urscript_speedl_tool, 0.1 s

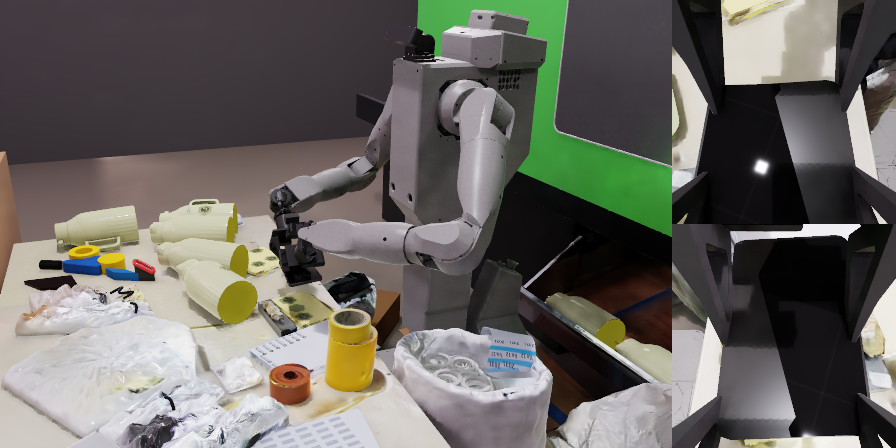R -131 785 1848, 25 62 -74, -95 0 -32, 75. L -113 787 1793, -23 71 67, 95 1 31, 80. Camera 925, 0 34 94, 100 0 0

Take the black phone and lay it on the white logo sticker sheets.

speedl(in_tool([0.000, 0.000, 0.000, 0.00, -0.04, 0.00]), a=5) # right
rq_move(0) # right
speedl(in_tool([-0.005, 0.000, 0.003, 0.00, 0.00, 0.00]), a=5) # left
rq_move(145) # left
